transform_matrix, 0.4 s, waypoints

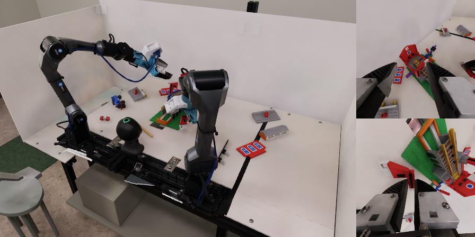R 279 -103 218, 41 18 -89, 63 65 42, 16. L 388 78 353, 71 -48 -52, -65 -72 -23, 69. Camera -543 -509 840, 71 40 -57, 49 -87 0
right matrix: -0.658 0.630 0.412 0.279 0.737 0.653 0.178 -0.103 -0.157 0.420 -0.894 0.218; gripper: 0.016
left matrix: 0.263 -0.654 0.709 0.388 -0.500 -0.721 -0.479 0.078 0.825 -0.229 -0.517 0.353; gripper: 0.069

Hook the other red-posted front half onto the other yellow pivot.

right matrix: -0.471 0.745 0.472 0.283 0.878 0.340 0.338 -0.082 0.091 0.573 -0.814 0.234; gripper: 0.000
left matrix: 0.195 -0.725 0.661 0.384 -0.663 -0.594 -0.456 0.110 0.723 -0.349 -0.596 0.351; gripper: 0.070
